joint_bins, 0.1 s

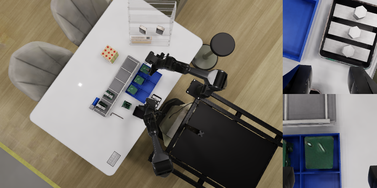R joints 11 96 -81 -5 49 17, 409 -211 177, 45 4 -89, 3 -100 -3, 69. L joints -44 103 -70 -10 48 35, 258 22 81, 11 -29 -95, -96 -28 -2, 32. Camera 326 31 1187, 3 -4 -100, -83 -56 0

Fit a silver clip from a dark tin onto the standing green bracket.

128 128 128 128 128 128 198 128 129 127 126 131 135 90
